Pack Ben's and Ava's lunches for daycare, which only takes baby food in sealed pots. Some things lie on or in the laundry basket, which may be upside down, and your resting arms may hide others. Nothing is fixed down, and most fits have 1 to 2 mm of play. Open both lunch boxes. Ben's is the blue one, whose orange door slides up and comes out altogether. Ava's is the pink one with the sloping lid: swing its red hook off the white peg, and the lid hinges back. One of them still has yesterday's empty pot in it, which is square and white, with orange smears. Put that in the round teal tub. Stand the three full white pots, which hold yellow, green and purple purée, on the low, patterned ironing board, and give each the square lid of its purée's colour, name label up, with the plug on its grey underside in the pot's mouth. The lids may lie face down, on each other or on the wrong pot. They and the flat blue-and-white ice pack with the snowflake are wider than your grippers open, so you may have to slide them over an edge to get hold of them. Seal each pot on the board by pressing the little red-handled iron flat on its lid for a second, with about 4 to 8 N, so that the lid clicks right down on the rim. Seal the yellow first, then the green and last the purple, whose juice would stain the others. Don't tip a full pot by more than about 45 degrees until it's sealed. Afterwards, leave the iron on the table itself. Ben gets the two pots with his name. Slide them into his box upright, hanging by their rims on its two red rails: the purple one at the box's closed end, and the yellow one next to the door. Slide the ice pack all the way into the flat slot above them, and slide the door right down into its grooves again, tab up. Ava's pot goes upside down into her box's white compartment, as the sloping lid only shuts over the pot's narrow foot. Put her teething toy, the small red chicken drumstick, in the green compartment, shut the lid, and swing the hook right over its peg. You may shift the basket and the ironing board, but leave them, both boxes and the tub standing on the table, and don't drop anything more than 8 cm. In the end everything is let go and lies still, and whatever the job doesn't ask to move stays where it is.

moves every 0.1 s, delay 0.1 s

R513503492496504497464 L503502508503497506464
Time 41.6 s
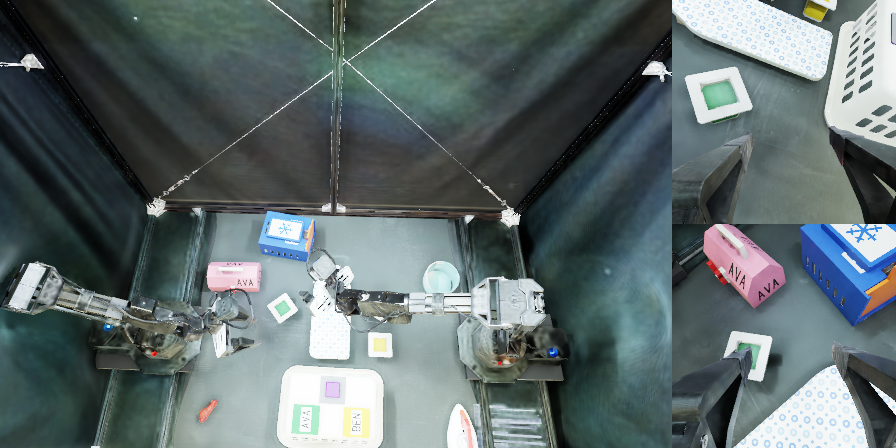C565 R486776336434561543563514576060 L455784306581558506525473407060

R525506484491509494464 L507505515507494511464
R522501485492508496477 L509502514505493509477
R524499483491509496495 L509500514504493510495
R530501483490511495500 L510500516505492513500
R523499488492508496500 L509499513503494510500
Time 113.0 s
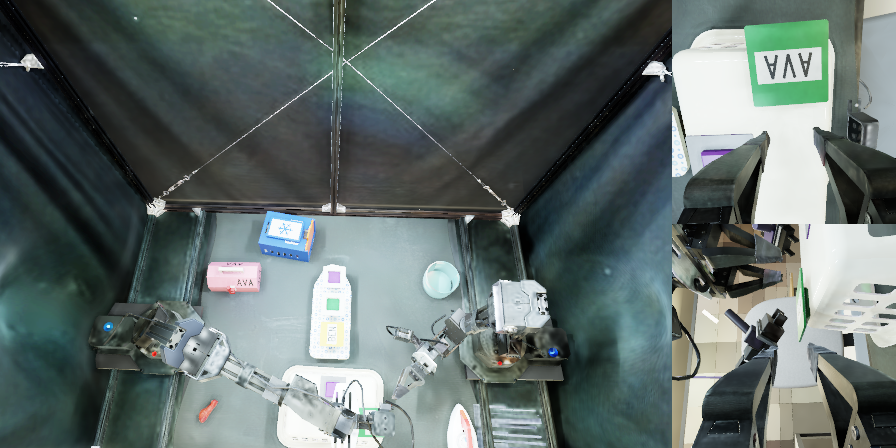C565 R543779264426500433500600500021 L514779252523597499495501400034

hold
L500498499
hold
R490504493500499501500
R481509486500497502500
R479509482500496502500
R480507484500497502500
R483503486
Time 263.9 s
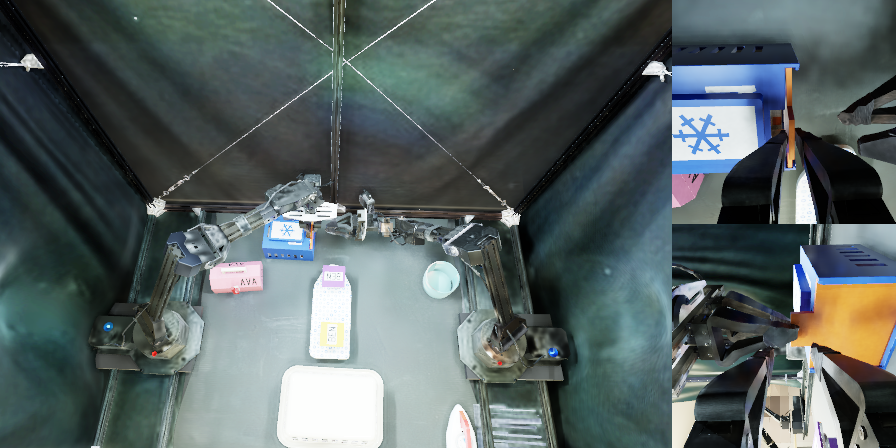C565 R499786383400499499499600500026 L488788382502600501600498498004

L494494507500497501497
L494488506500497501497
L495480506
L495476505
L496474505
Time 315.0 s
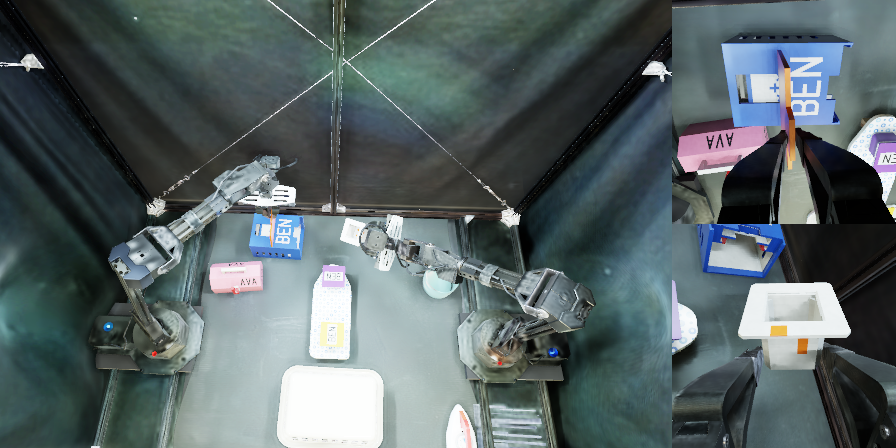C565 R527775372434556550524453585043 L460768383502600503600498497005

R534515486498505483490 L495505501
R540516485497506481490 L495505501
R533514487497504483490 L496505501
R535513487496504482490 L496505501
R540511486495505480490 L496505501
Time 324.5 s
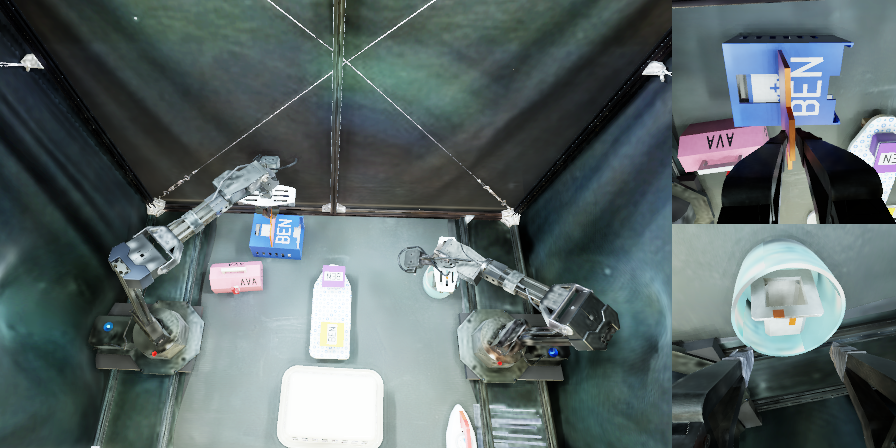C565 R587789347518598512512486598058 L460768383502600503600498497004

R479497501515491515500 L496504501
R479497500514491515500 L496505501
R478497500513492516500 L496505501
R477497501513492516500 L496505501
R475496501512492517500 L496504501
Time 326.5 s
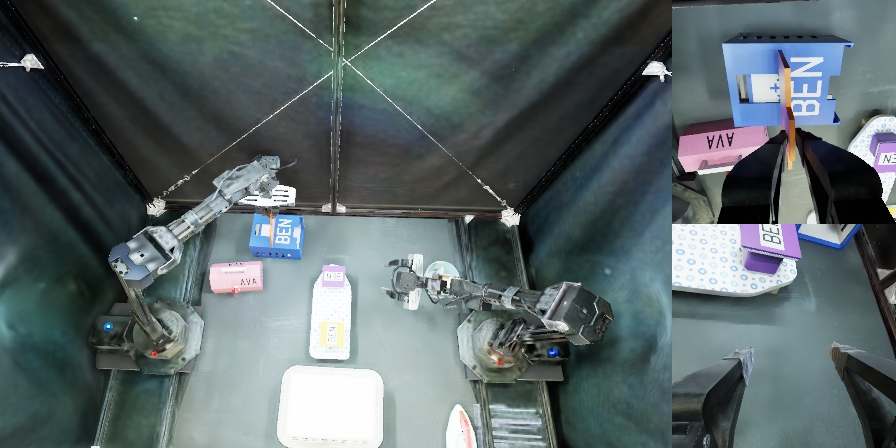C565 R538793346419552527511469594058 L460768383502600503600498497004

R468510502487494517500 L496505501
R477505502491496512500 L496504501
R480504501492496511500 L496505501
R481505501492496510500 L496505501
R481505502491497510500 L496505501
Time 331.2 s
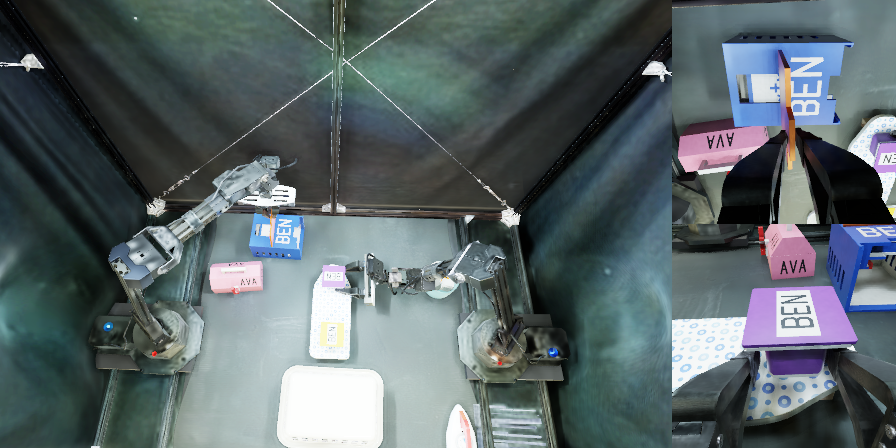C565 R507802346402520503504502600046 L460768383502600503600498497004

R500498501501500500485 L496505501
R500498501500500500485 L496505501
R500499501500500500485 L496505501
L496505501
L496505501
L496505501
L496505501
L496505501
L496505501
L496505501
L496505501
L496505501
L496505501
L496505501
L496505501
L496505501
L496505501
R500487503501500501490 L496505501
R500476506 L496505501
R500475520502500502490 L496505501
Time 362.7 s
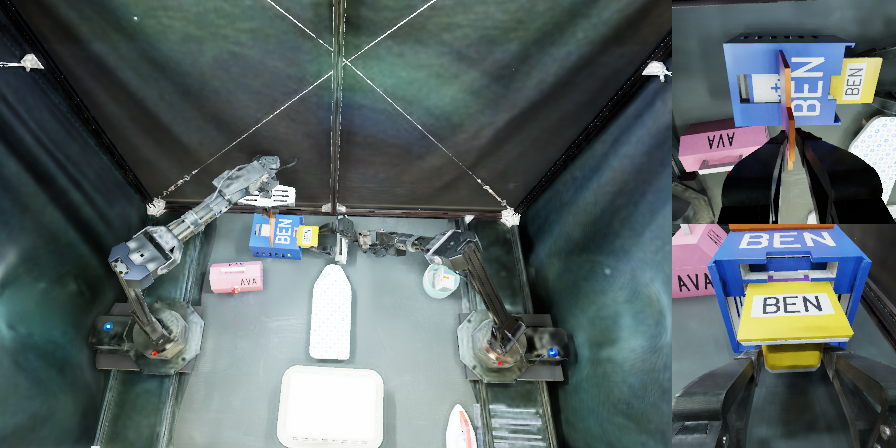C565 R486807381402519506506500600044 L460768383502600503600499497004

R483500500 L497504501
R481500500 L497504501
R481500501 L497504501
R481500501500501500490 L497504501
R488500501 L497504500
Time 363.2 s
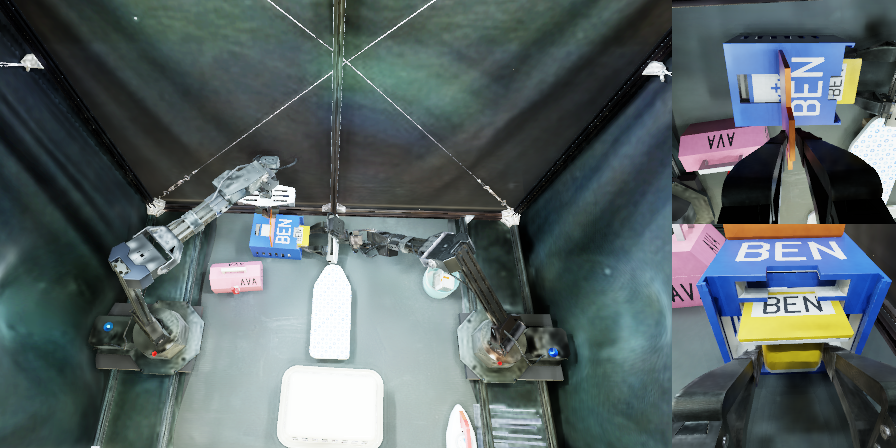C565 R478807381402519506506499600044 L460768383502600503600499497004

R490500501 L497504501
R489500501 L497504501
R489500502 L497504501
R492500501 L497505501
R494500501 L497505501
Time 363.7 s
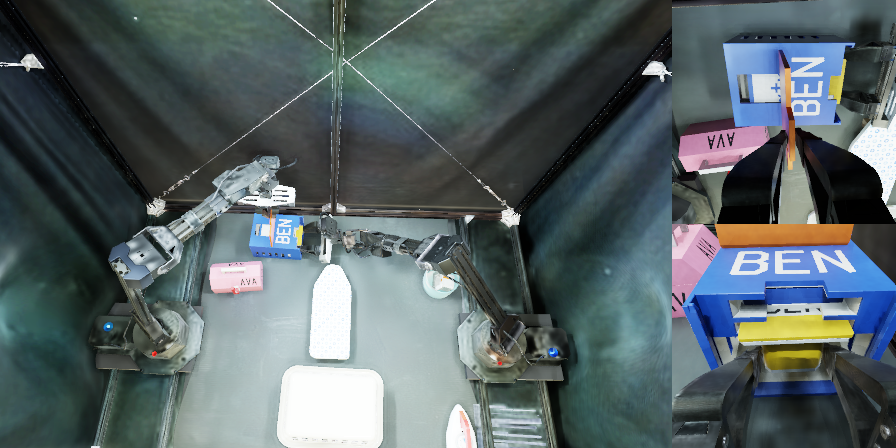C565 R474807382402519507507499600044 L460768383502600503600499497004

R493499501 L497504501
R491499501 L497504501
R491500501 L497504501
R493499500 L497505501
R497501500 L497504501
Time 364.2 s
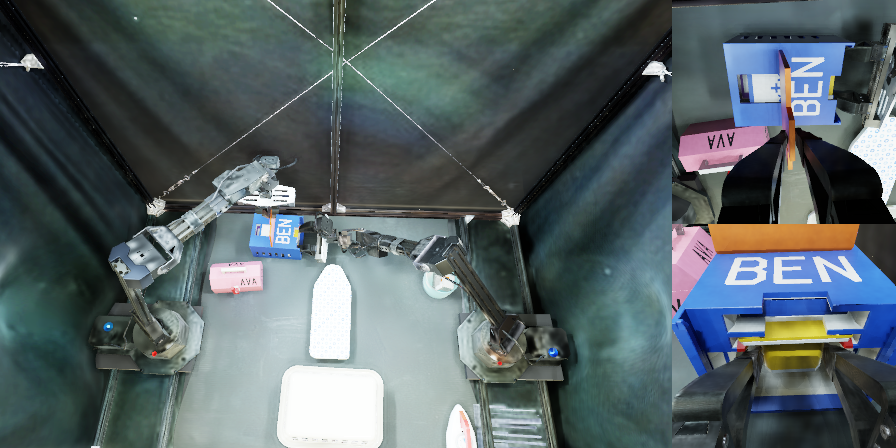C565 R471807382402519507507499600044 L460768383502600503600499497004

L497504501
L497504501
L497504501
L497504501
L497504501
L497504501
L497504501
L497504501
L497505501
L497504501
L497505501
L497505501
L497505500
L497505500
L497504501
L497504501
L497505501
R500499500500500501514 L499506501498500501497
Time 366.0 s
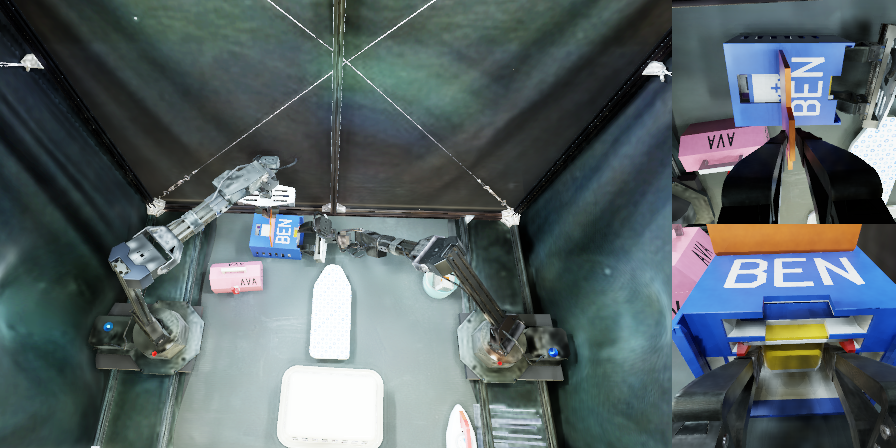C565 R471807382402519507507500600044 L460768383502600503600499497004

R500500500500500501508 L501508502
R514496501500501501505 L501507502
R529493501 L500508501
R530489503 L500508501
R535485506 L498504502499500501497
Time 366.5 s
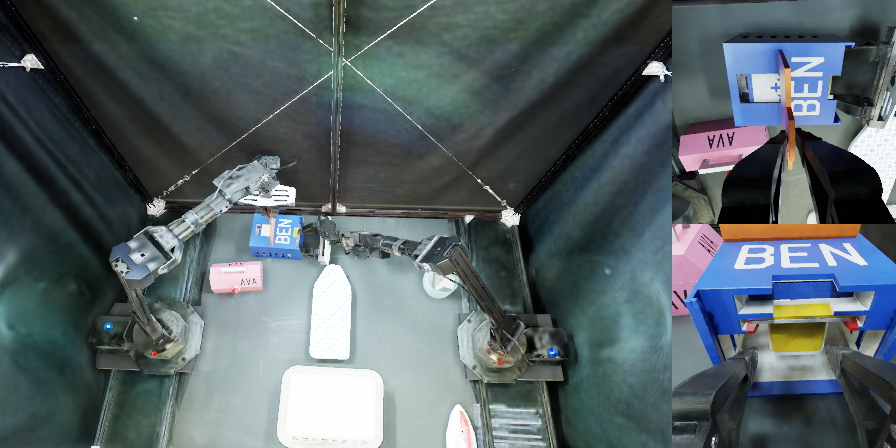C565 R476807381402520506507500600052 L460768383501600503600499497004

R540487503 L497501502500499500497
R534489502 L496501502
R535491501 L498493502
R540493498 L501486501501500500497
R533493498 L501485501
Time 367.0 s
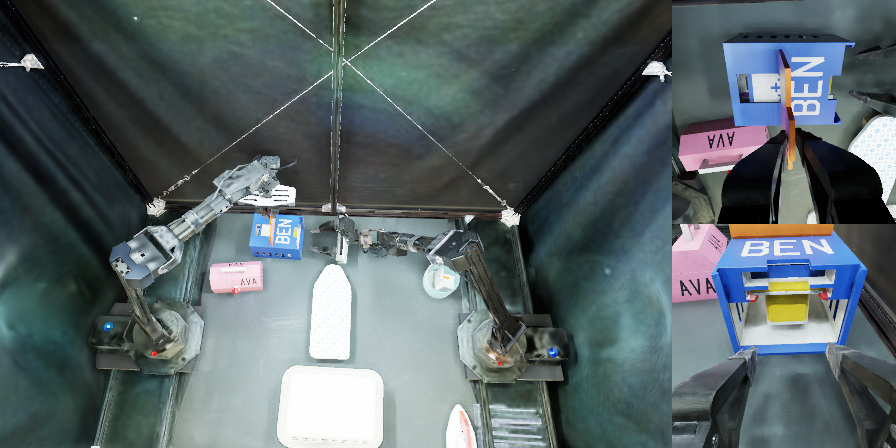C565 R489805380402519507507500600052 L460768383501600502600499497004

R521494501 L516487500501501499497
R509496501 L530490500501502499497
R505497500 L527491499
R504496500 L527490496502503498497
R504496500 L528489497503502498497
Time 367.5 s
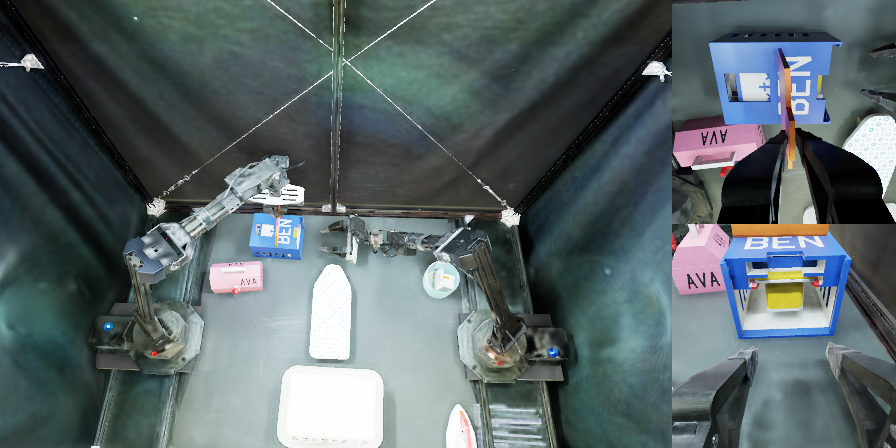C565 R495805381402519507507500600052 L466768383498600500600502496005

R504496500 L528489498503502498497
R503498501 L521489497502502498497
R503498501 L517488498502501497497
R502499501 L516489499502501497497
L516490498502501497497
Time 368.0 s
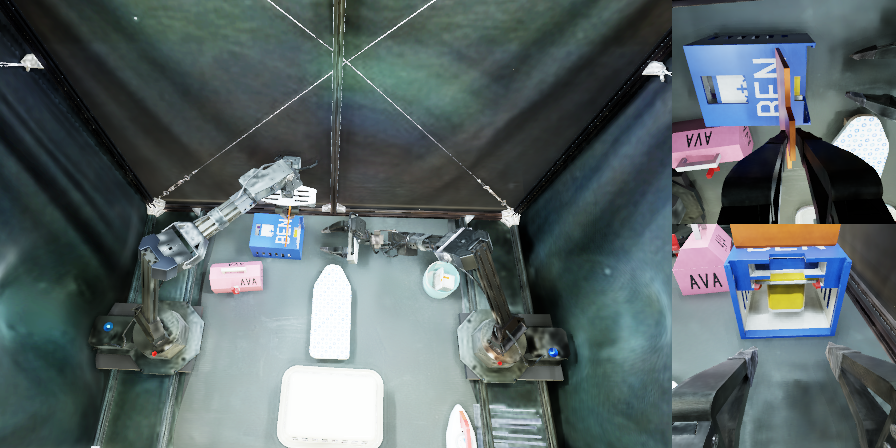C565 R496804380402518507507500600052 L473768383497600501600503494005

L516490497502501498497
L515490497502501498497
L513490497502502497497
L509492497502501497497
L507495498502501497497
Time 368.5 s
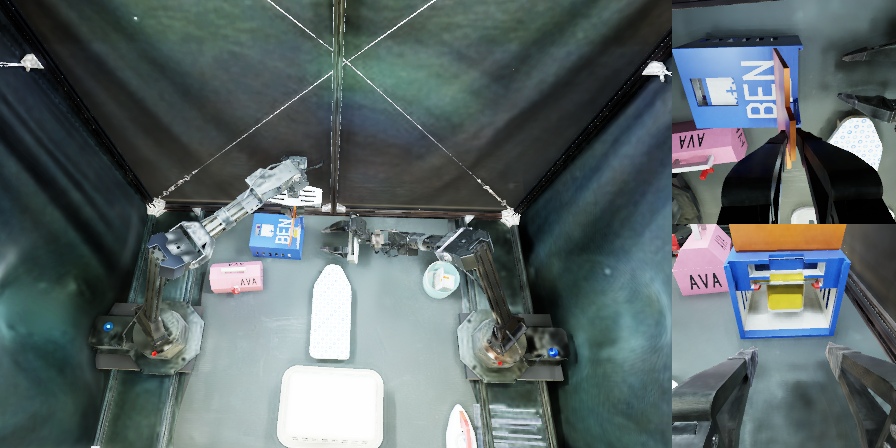C565 R496804380402518507507500600052 L476768383497600501600503494005

L507496498503501496497
L505496498502500497497
L504495498
L504495498
L504495497
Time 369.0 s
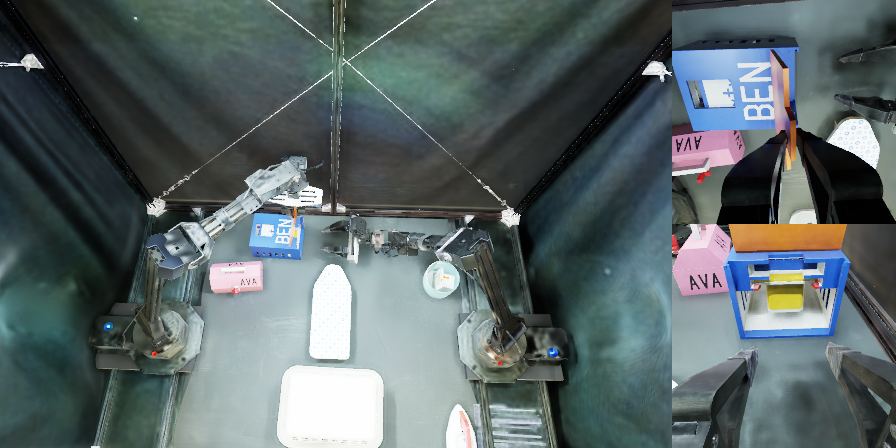C565 R496804380402518507507500600052 L477768383498600503600502494005

L504496498
L503496498
L503496498
L503497498
L503495498
L502496498
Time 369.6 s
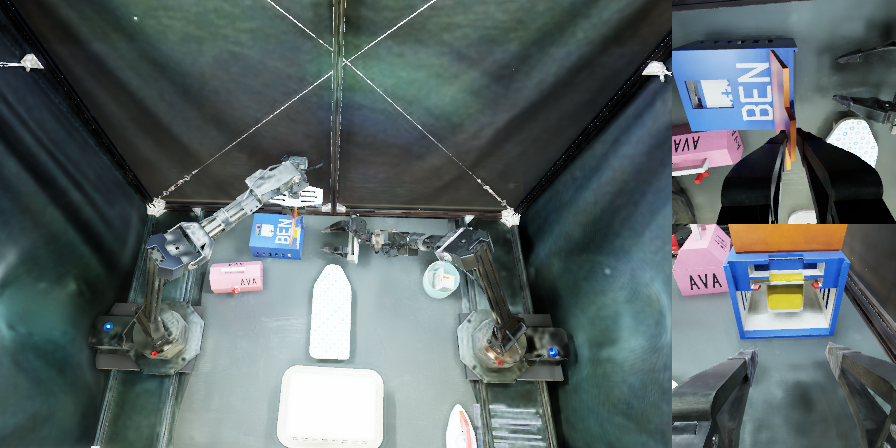C565 R496804380402518507507500600052 L477768383499600503600501494005

L501497498
L500497499
L499497499
L498497501
L497497503
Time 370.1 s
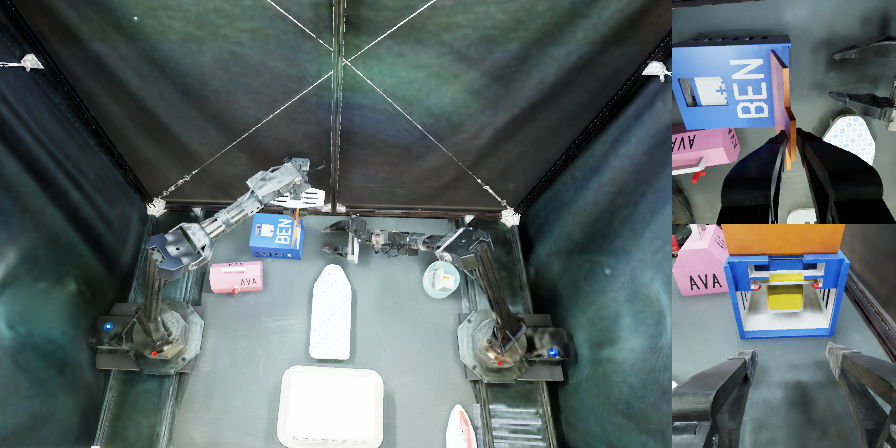C565 R496804380402518507507500600052 L479768382500600503600501494005

L497497503
L498497502
L499497502
L499498502
L499498502
L499497502
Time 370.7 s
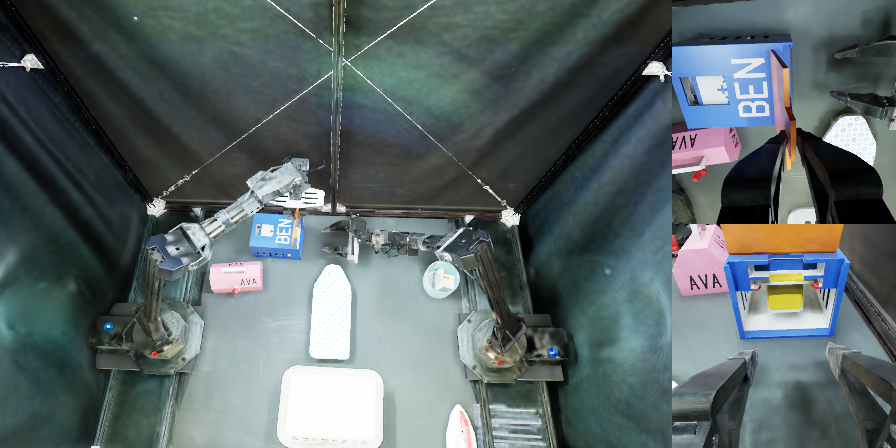C565 R496804380402518507507500600052 L478768382499600503600501494005

hold
L499499502
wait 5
L501498500500501495497
L501497501500501490497
L500498500499500488496
L500501500498500489497
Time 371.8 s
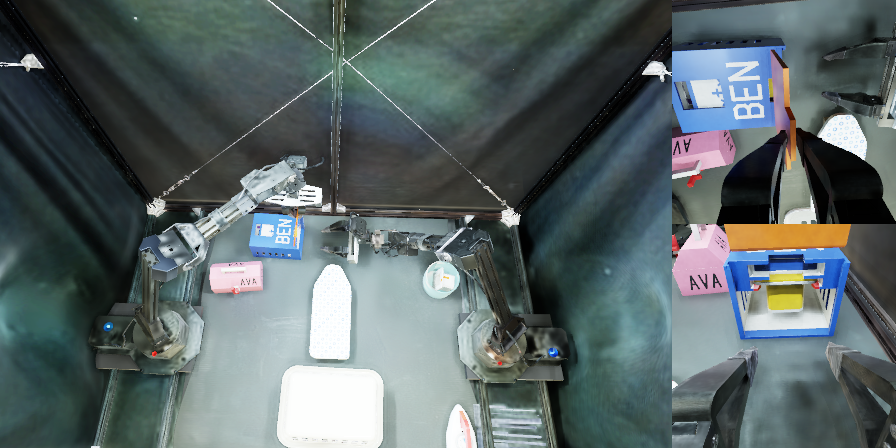C565 R496804380402518507507500600052 L479765383510599504599491493005

L500504499498500493497
L499505498498501497497
L500505497
L500505496
L499505497
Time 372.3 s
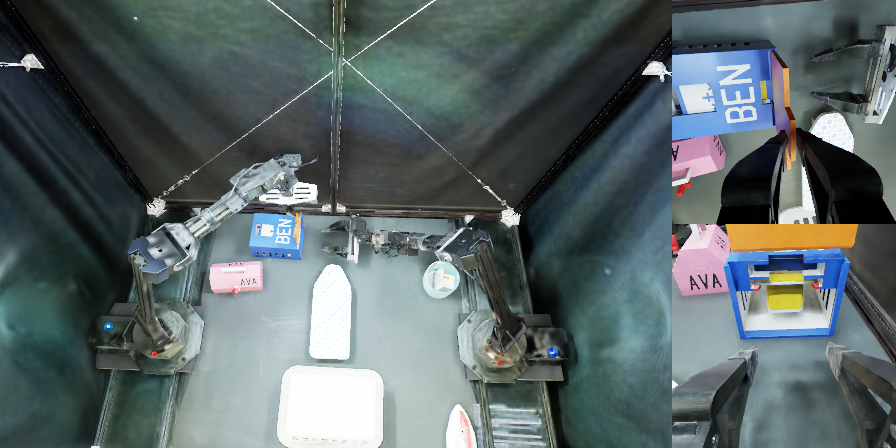C565 R496804380402518507507500600052 L479765383516599503598484494005

L499504498
L500503499
L500502499
L500503499
L500502499
L500501500
L500502500
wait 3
L499504499
L499506498
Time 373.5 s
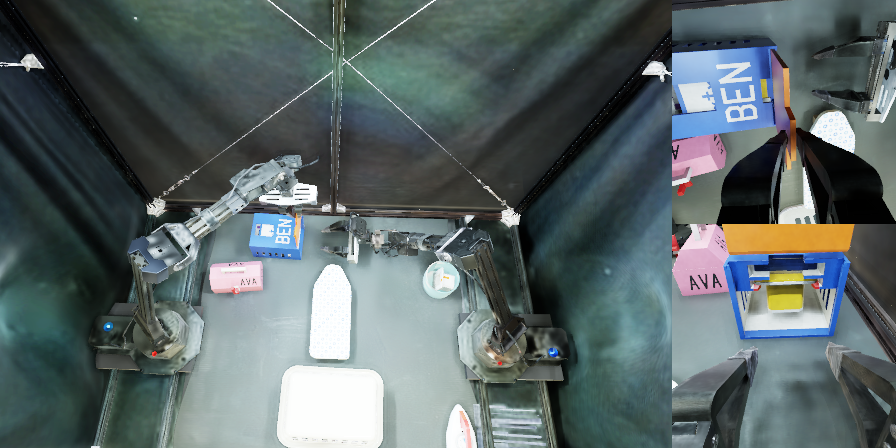C565 R496804380402518507507500600052 L478767382516599502599485493005

L499503499
hold
L500498500
L500498500
L500498500
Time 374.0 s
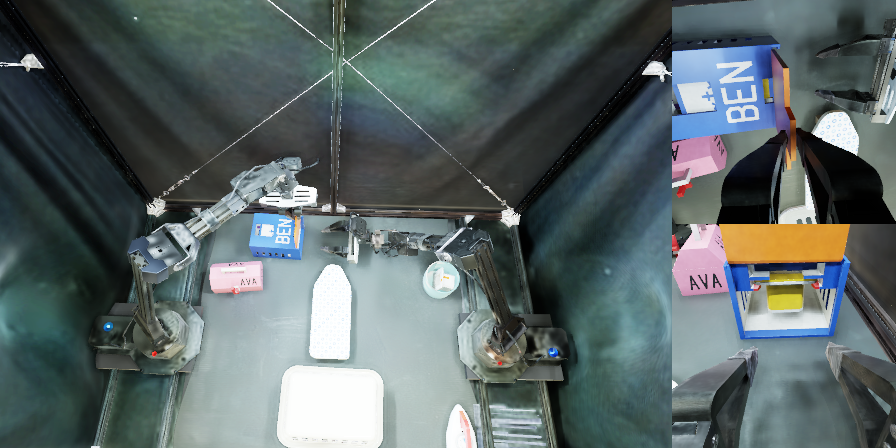C565 R496804380402518507507500600052 L478768382515599501599485493005

L500497500
L501497500
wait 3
L501503501
L501506501500500501497
L501508500
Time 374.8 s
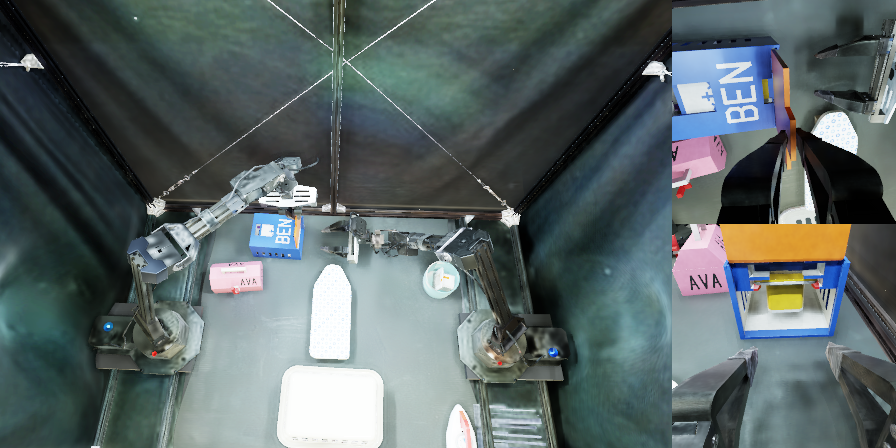C565 R496804380402518507507500600052 L478768382516599502599484493005

L500511500
L500513500
L500514500
L501510500
L501506499500500501497
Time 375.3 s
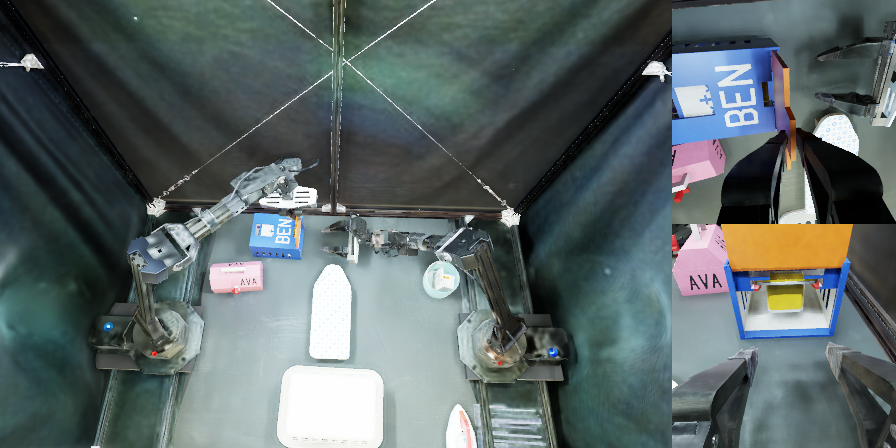C565 R496804380402518507507500600052 L478770382516599502599484493005

L500505499
L500505500
L501504500
L501504499
L501504500
L500504500
L500504500
L501504500
L500503500
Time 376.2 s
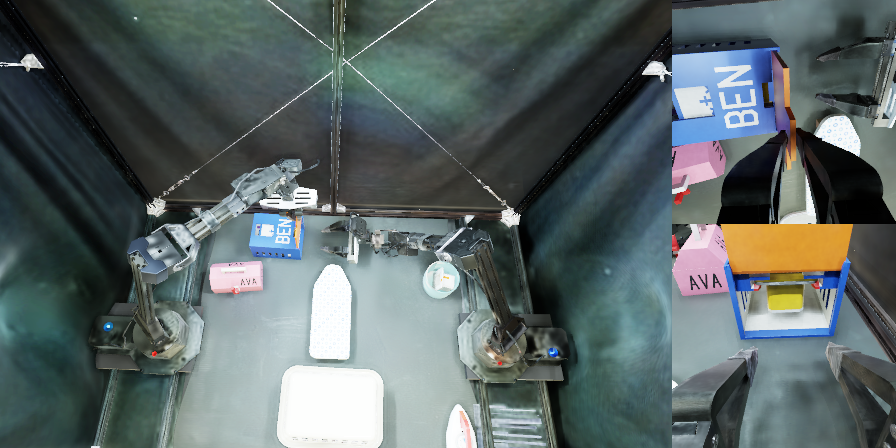C565 R496804380402518507507500600052 L478770382516599502599485493005

L500503500
hold
hold
hold
hold
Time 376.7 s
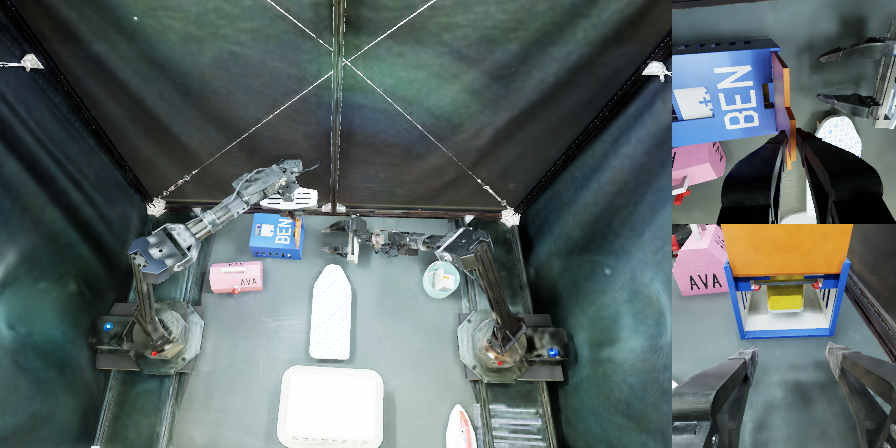C565 R496804380402518507507500600052 L478771382515599502599485493005

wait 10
L501512499
L501525498499500501497
L502529499
L502528498
L502526498
L502524499499501501497
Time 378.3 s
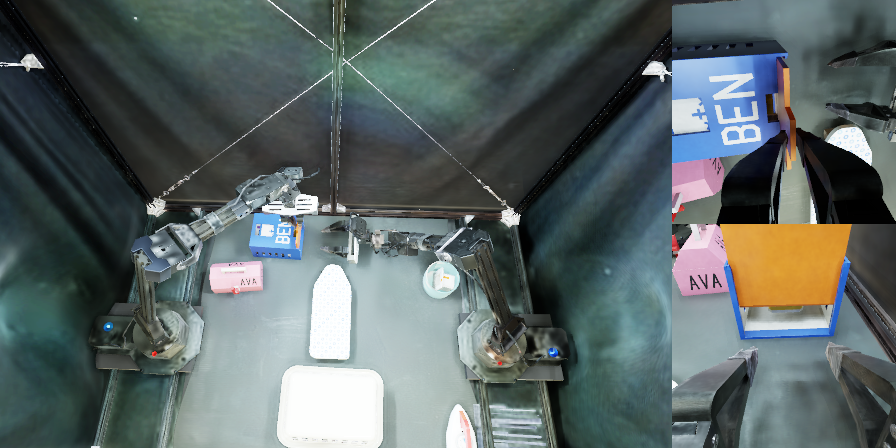C565 R496804380402518507507500600052 L478782382514599502599486494005

L501517499
L501514499
L501513499
L501511499
L501510499
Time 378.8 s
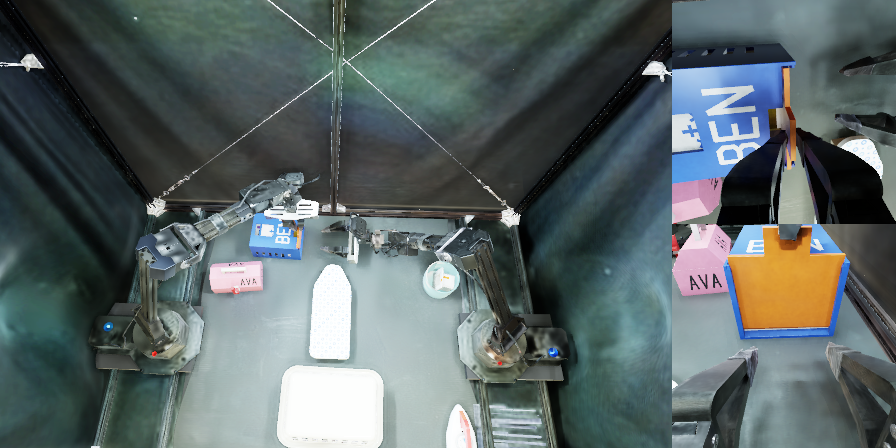C565 R496804380402518507507500600052 L478789382513599501599487494005

L502509498
L501510499
L501510498
L500510499
L500506499500500500497
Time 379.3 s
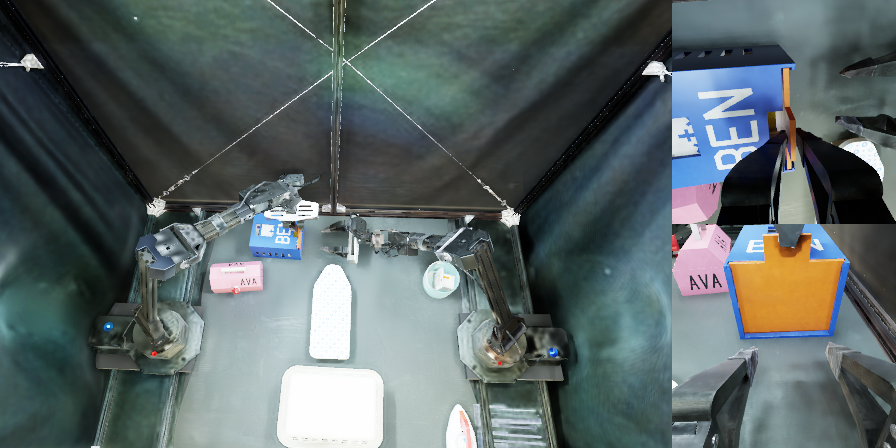C565 R496804380402518507507500600052 L479789382514599501599486494005

L500503500
L500503501
L499504501
L500504500
L500503501
L500504500
L500504500
L500503501
L500504500
L500503501
L500504500
L500503501
L500504500
L500503501
L500503501
L503504500
L507505501
L510505501
L513505500
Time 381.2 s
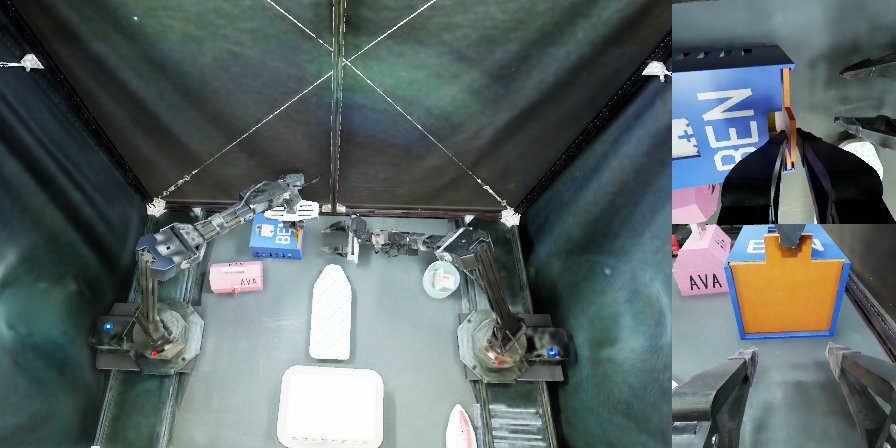C565 R496804380402518507507500600052 L479789383514599501599486494005

L515504499
L515504497
L513504496
L513504495
L515504494
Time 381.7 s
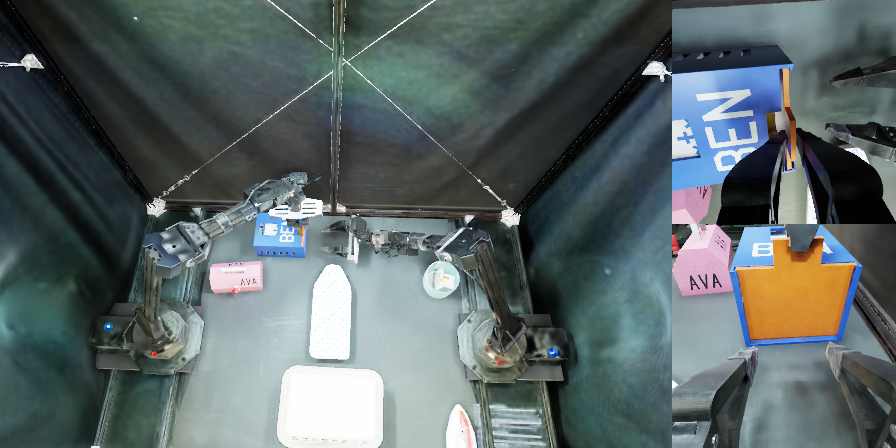C565 R496804380402518507507500600052 L482789384514599502599486496005

L515504493
L515502493
L515500492
L513501492
L511502491
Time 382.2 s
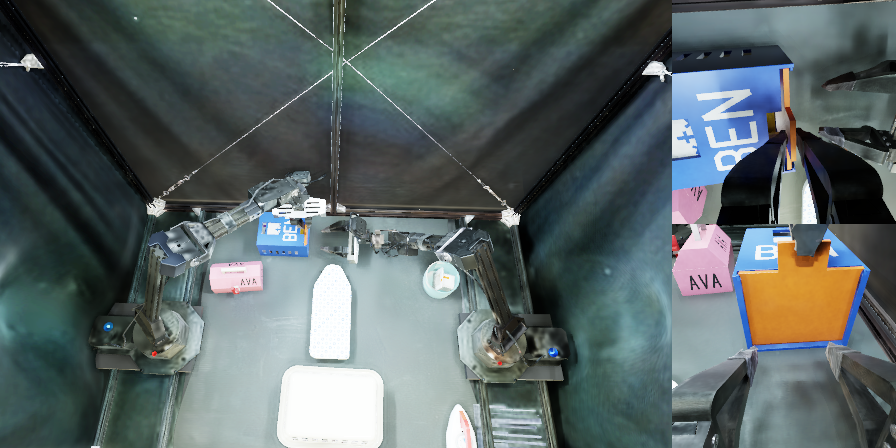C565 R496804380402518507507500600052 L484789385514599502599487497005

L510501491
L511501491
L510501491
L510501491501503499497
L510501491
L510501491
L509500491
L509501491
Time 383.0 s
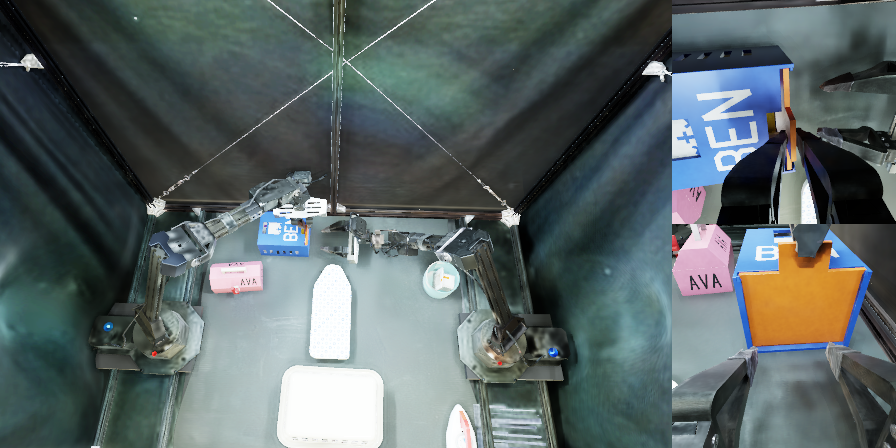C565 R496804380402518507507500600052 L484789385514599502599486496005

L509501491
L509501491
L509500491
L509500491
L509500491
L509502491
L509501491
L509501491
L505499493
L502496495501502499497
L500496497
L499496498
R510498500 L501498498
R520495500 L503501497
R526487498500500500508 L504500497500502500525
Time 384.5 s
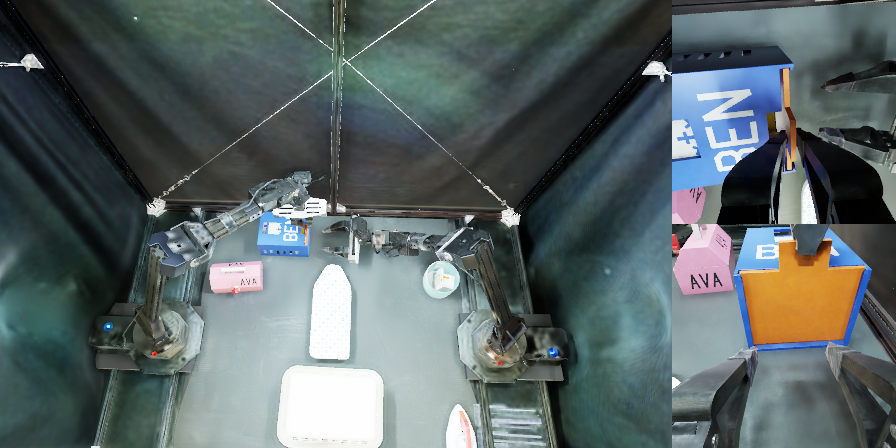C565 R498803380402519507507500600052 L484789385514599502599486496005

R528482495500499500508 L502500498500502500525
R527479492500499500505 L502484499500502499518
R526477490 L502465500502501498500
R525477489 L500455497502501498532
R526477489 L499450492503501497532
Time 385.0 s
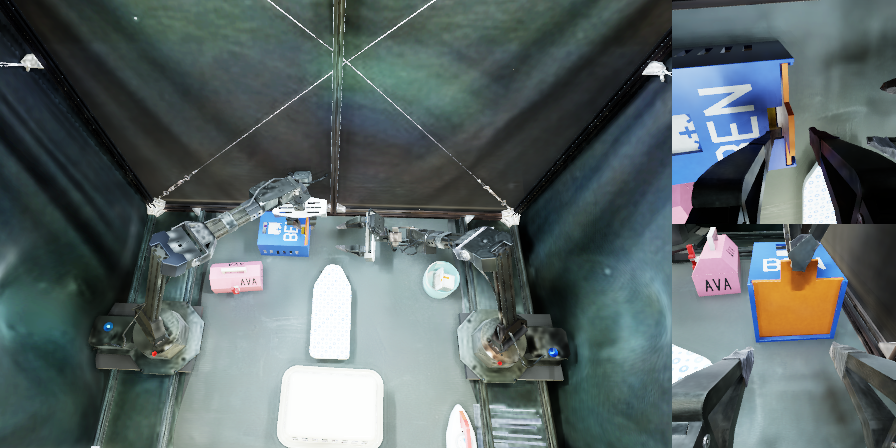C565 R509795379402518507507499600058 L484787384513599500599487495034

R517486492 L489456482502501498519
R509496495 L482463476
R502502496 L485474478
R501503496 L484475477
R500503497 L482476477
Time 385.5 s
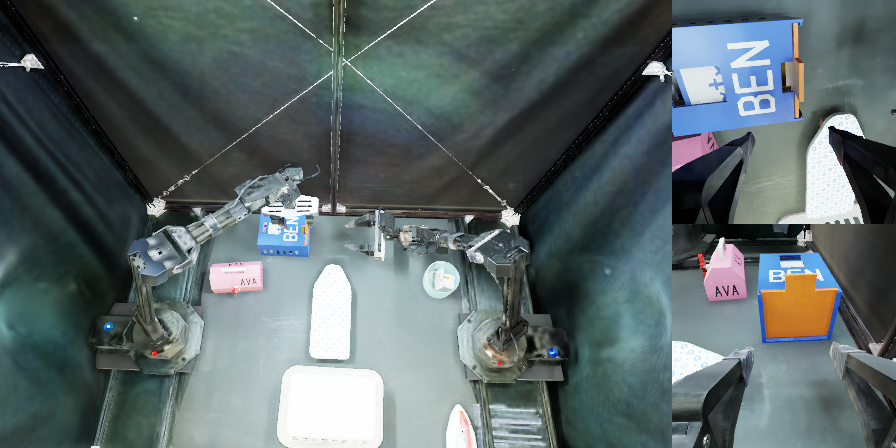C565 R514789377402518507507499600058 L477774377513599501599487495059

R500503497 L482475478
R500502497 L489481484
R500503497 L490484486
R500502498 L491485487
L491485487
